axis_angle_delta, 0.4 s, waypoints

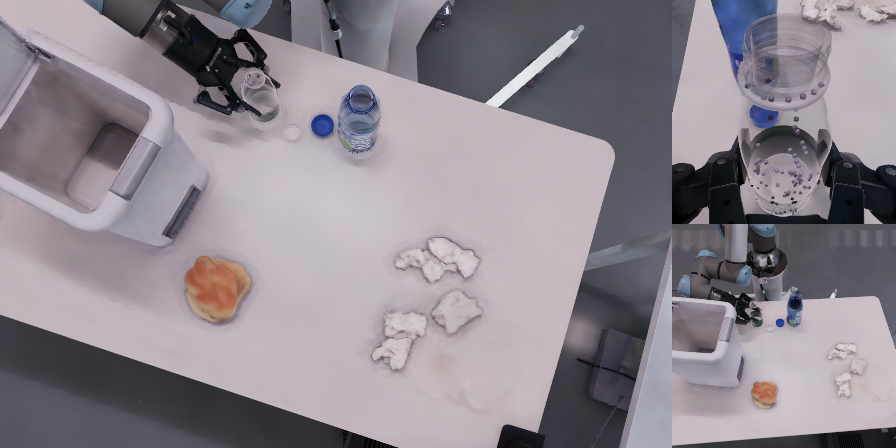R 376 160 94, -27 83 -50, 95 31 0, 52. Camera 534 506 1116, -10 -11 -99, -73 68 0

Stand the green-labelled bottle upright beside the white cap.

position: 0.0 0.0 -0.4; rotation: -0.23 0.24 -0.94 0.1; gripper: 1.2
